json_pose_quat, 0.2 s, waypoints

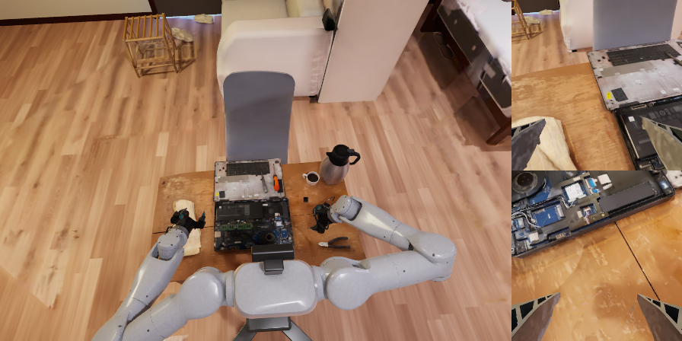R 305 -227 86, 14 41 -90, 92 -40 -3, 64. L 358 309 165, 80 -19 -57, -23 -97 0, 83. Camera -90 40 1285, 50 -1 -87, -6 -100 -2
{"right": {"position": [0.305, -0.227, 0.086], "rotation": [0.135, -0.817, -0.532, -0.175], "gripper": 0.064}, "left": {"position": [0.358, 0.309, 0.165], "rotation": [0.054, 0.879, -0.103, 0.462], "gripper": 0.083}}

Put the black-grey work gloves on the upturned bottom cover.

{"right": {"position": [0.279, -0.256, 0.088], "rotation": [0.155, -0.786, -0.567, -0.189], "gripper": 0.066}}
